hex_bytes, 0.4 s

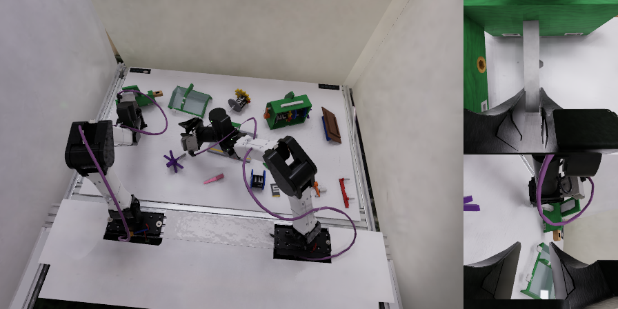R -174 769 508, -97 20 13, -10 -84 53, 40. L -401 885 640, -24 48 84, 96 1 27, 18. Camera 922, 2 88 47, 100 -2 0

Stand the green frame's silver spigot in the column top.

8038067FF80B8057FF8B09F78195B26DF68F869FFF
